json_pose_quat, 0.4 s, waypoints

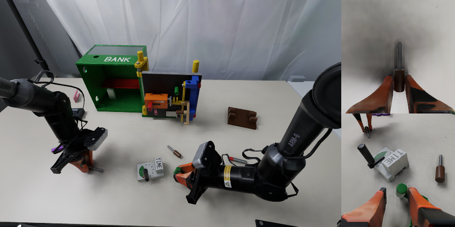R 188 -42 37, 31 80 -51, 83 -49 -25, 30. L 224 256 15, -27 -14 -95, -95 18 25, 13. Camera -14 -12 481, 72 0 -70, 0 -100 0
{"right": {"position": [0.188, -0.042, 0.037], "rotation": [0.336, -0.784, -0.377, -0.362], "gripper": 0.030}, "left": {"position": [0.224, 0.256, 0.015], "rotation": [0.151, 0.639, -0.754, -0.036], "gripper": 0.013}}

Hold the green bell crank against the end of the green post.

{"right": {"position": [0.189, -0.042, 0.036], "rotation": [0.336, -0.784, -0.376, -0.362], "gripper": 0.000}, "left": {"position": [0.224, 0.257, 0.016], "rotation": [0.149, 0.639, -0.753, -0.038], "gripper": 0.000}}
